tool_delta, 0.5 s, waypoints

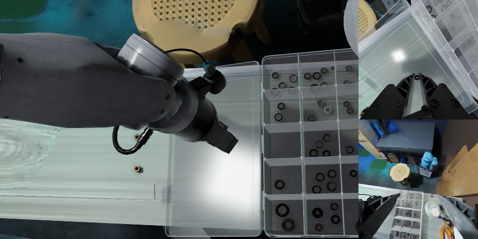R 31 569 300, -6 83 55, 100 4 6, 82. L -194 839 233, 16 99 -1, 76 -13 -64, 9. Camera 866, -28 91 29, 96 29 0

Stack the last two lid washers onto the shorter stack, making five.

L497497491500500500495
